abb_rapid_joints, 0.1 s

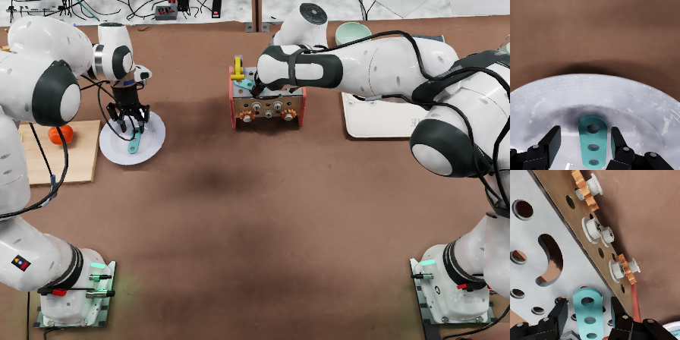R joints 61 30 -20 -101 36 148 134, 537 3 170, 16 36 -92, -91 42 1, 52. L joints -33 32 23 -114 -14 119 2, 477 436 25, -41 6 -91, -7 -100 -4, 57. Camera -188 -2 1049, 44 2 -90, -1 -100 -2
T_ROB_R: MoveAbsJ [60.8,29.8,-20.4,-100.7,35.6,147.9,133.9], vmax, fine, tool0;
T_ROB_R: g_MoveTo 52.0;
T_ROB_L: MoveAbsJ [-32.6,32.3,22.8,-113.7,-13.9,118.6,2.1], vmax, fine, tool0;
T_ROB_L: g_MoveTo 57.4;

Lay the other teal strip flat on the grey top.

T_ROB_R: g_MoveTo 52.1;
T_ROB_L: MoveAbsJ [-32.3,31.6,22.2,-115.7,-15.5,120.1,3.0], vmax, fine, tool0;
T_ROB_L: g_MoveTo 58.2;
